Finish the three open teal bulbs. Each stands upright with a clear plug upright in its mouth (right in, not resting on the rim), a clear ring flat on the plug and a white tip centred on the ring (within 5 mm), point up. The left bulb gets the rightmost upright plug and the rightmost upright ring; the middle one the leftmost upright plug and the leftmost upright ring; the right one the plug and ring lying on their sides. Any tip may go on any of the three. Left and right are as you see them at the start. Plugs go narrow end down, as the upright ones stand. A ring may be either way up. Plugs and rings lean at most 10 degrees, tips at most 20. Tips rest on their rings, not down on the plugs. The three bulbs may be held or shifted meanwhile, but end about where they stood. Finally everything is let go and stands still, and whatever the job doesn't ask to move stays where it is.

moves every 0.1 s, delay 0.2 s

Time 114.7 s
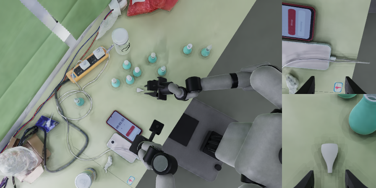C583 R504784288419559502502500600031e624735294 L503746226499600500588501453030e525659153

R493502500e495509483
R494505499
R493504497
R497504500
R496502500e497505488
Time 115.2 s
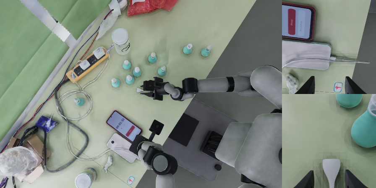C583 R500785288419559502503500600031e621738289 L503746226499600500588501453030e525659153

R496504501e497506485
R497506500
R498506499
R497506501
R497504501
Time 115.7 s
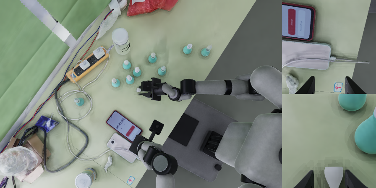C583 R498785287419558501502501600031e619739285 L503746226499600500588501453030e525659153

R498502501e498503492
Re499503493
R501502500
R501501499
R501501500
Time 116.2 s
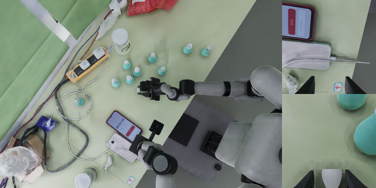C583 R497787288419559502502500600031e618740284 L503746226499600500588501453030e525659153

hold
R501500501501500499479
R500500500500500499479
R500500500500500500489
hold
hold
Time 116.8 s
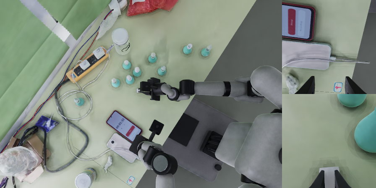C583 R497787288420560502502500600010e619740283 L503746226499600500588501453030e525659153

hold
R501490496
R503481492
R516475489500496496500
R529478490500493491500
R543484494502487486500e523486528
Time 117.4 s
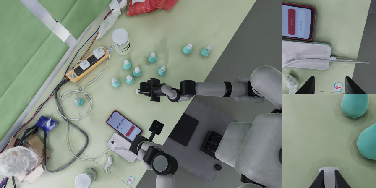C583 R498781286419559501501500600010e620739285 L503746226499600500588501453030e525659153

R552490496502482483500
R555495503504479480500
R552495507506477479500
R546492513509476480500
R543491518511476480500
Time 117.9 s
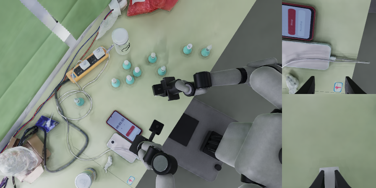C583 R520775283441579483474501597010e628729301 L503746226499600500588501453030e525659153

R540490521513475479500e479424558
R536489528515475479500
R530487536519476482500
R527486537520476484500
R524485535521475486500e475432509
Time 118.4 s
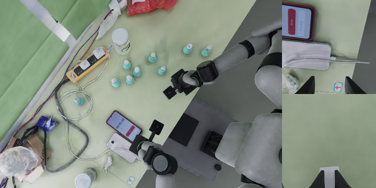C583 R541771288482596481435503576010e621698326 L503746226499600500588501453030e525659153

R520484536522475488500e476436502
R514481536523474491500
R509480534524473493500
R511483533524473494500
R509484533525473495500
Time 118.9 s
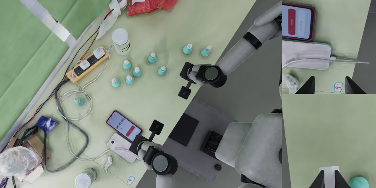C583 R557766304509598516408502540010e611669329 L503746226499600500588501453030e525659153

R503484536525474498500
R498484538525474500500
R490485542524475502500
R484487542523476504500
R479490538520479506500
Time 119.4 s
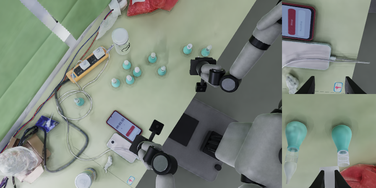C583 R563760321499582557400502495010e605655324 L503746226499600500588501453030e525659153

R483495531516482505500e512511505
R495508521509491502500
R506519515503498499500
R503517506
R497510501e508514505
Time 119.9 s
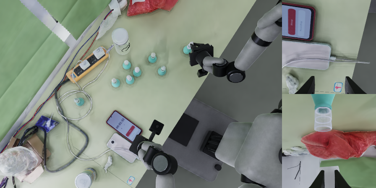C583 R557759336474563573406501467010e604656324 L503746226499600500588501453030e525659153

R498506500e513512505
R505505503
R509506502
R503502501
R502501501
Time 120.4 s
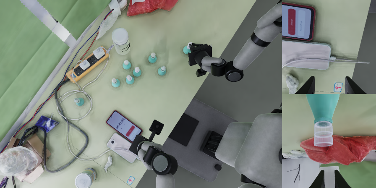C583 R556762337473563573406499466010e607661326 L503746226499600500588501453030e525659153

hold
hold
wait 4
Re513506503
Re526512505
R504501500e534516505
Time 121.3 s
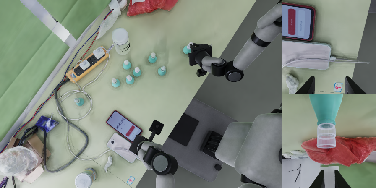C583 R556763337473563573406500466010e608662326 L503746226499600500588501453030e525659153

R507504499e533517504
R506502502
R505500504
R501496506
R499496505
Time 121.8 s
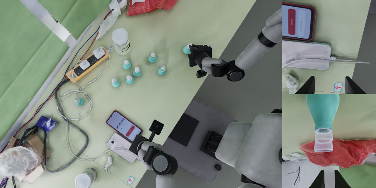C583 R556764336473564572406499466010e617667327 L503746226499600500588501453030e525659153

R499498503
hold
hold
hold
hold
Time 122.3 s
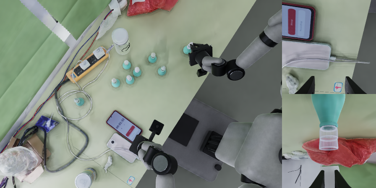C583 R557763337474563573406501466010e619667328 L503746226499600500588501453030e525659153

hold
R500503500
R501505500499499500500
R501507501
R499506502
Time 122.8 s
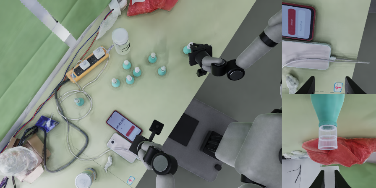C583 R557764337474563573406501466010e619667328 L503746226499600500588501453030e525659153

R500506502499499501500
R500506500
R499506501498499501500
R499504502
R498501501
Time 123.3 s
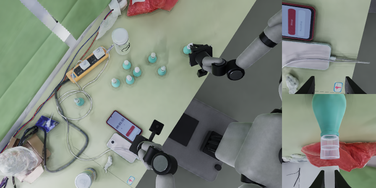C583 R557766337473565571406500465010e620668328 L503746226499600500588501453030e525659153

hold
hold
R500501501500500500522
R500501501500500500522
R500501501500500500514
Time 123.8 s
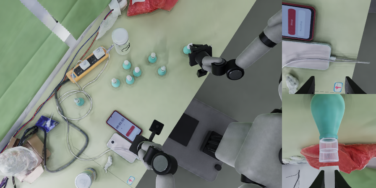C583 R557767337473565571406499465014e620669328 L503746226499600500588501453030e525659153

hold
hold
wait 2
R503492492
R506483484
R508472476
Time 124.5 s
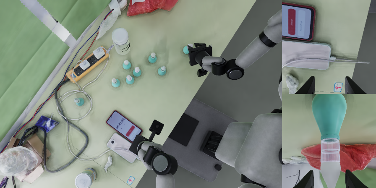C583 R557767337473565571406499465031e620668328 L503746226499600500588501453030e525659153

R508465478
R506470486
R504478494
R503488500
R502495499
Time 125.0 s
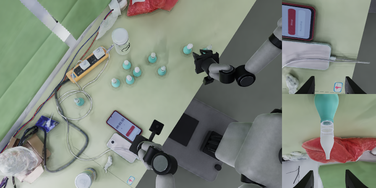C583 R561756327472566570407499464031e624662326 L503746226499600500588501453030e525659153

hold
hold
hold
hold
hold
hold
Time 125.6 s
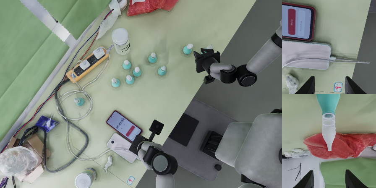C583 R561754327473565571406499465031e625660326 L503746226499600500588501453030e525659153

hold
hold
hold
hold
hold
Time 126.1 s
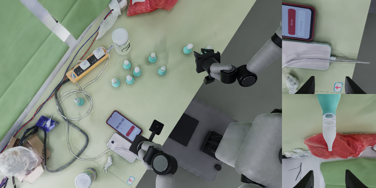C583 R561754327473565571406499465031e625660326 L503746226499600500588501453030e525659153

hold
hold
hold
hold
hold
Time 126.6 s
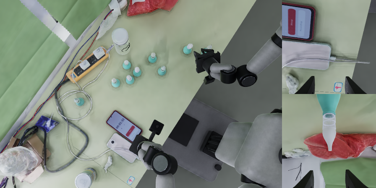C583 R561754327473565571406499465031e625660326 L503746226499600500588501453030e525659153

hold
hold
hold
hold
hold
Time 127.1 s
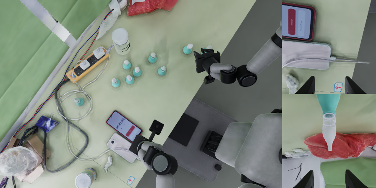C583 R561754327473565571406499465031e625660326 L503746226499600500588501453030e525659153

done
